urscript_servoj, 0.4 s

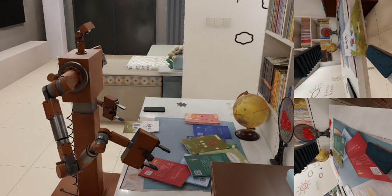R joints 116 -62 -52 -99 53 97 52, 516 -539 161, 79 29 -54, -51 -18 -84, 88. L joints -20 -90 124 -134 45 -9 80, 199 175 57, 87 -45 -17, -15 9 -98, 83. Torso joints 65. Base. Head 0 52. Camera 605 -1717 877, -12 93 -34, 99 13 0
servoj([2.0246, -1.0865, -0.9078, -1.7198, 0.9303, 1.6870, 0.9018]) # right
rq_move(0) # right
servoj([-0.3433, -1.5696, 2.1683, -2.3339, 0.7845, -0.1634, 1.3980]) # left
rq_move(15) # left
set_torso([0.065])
set_base([0.000, 0.000, 0.0000])
set_head([0.0002, 0.9076])

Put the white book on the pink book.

servoj([-0.3423, -1.5892, 2.1529, -2.3111, 0.7907, -0.1970, 1.3923]) # left
rq_move(17) # left
set_head([0.0002, 0.9054])
